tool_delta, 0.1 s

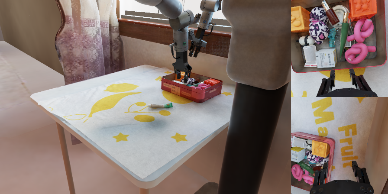R 257 241 1134, -26 96 -9, 59 23 77, 56. L 163 294 893, 12 97 23, 61 11 -78, 34. Camera 384, 0 40 92, 100 0 0

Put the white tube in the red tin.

R500500500500500500501 L470503492497495511501
